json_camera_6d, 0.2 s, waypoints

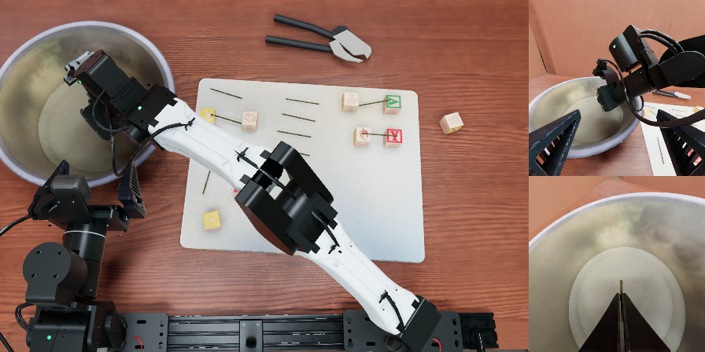R -307 -129 852, -61 -14 78, 63 -68 37, 3. L -256 -9 702, 3 -92 39, 100 0 -8, 100. Camera 856, 1 -31 -95
{"right": {"position": [-0.307, -0.129, 0.852], "rotation": [-0.471, -0.721, -0.508, 0.633, -0.678, 0.375], "gripper": 0.003}, "left": {"position": [-0.256, -0.009, 0.702], "rotation": [-0.071, -0.392, -0.917, 0.997, -0.002, -0.076], "gripper": 0.100}}

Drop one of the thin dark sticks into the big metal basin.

{"right": {"position": [-0.315, -0.125, 0.857], "rotation": [-0.484, -0.698, -0.528, 0.597, -0.704, 0.384], "gripper": 0.000}, "left": {"position": [-0.256, -0.009, 0.702], "rotation": [-0.071, -0.392, -0.917, 0.997, -0.002, -0.076], "gripper": 0.100}}
